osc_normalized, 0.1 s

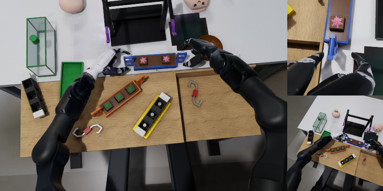R 590 -152 42, -12 49 -86, 99 13 -7, 54, tips -3 87 170, -5 158 186, -15 93 120, -33 96 122, -55 97 120. L 587 57 40, -10 -84 -54, 99 -15 5, 49, tips -1 104 160, -1 175 167, 8 104 106, 27 105 107, 46 109 109. Camera 223 20 1014, 23 -2 -97, -7 -100 0

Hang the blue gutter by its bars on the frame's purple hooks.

[0.000, 0.000, 0.000, 0.000, 0.000, 0.000, -0.37, 0.000, 0.000, 0.000, 0.000, 0.000, 0.000, 0.000, 0.000, 0.000, 0.000, 0.000, 0.000, 0.000, 0.000, 0.000, 0.000, 0.000, 0.000, 0.000, 0.000, 0.000, -0.20, 0.000, 0.000, 0.000, 0.000, 0.000, 0.000, 0.000, 0.000, 0.000, 0.000, 0.000, 0.000, 0.000, 0.000, 0.000]
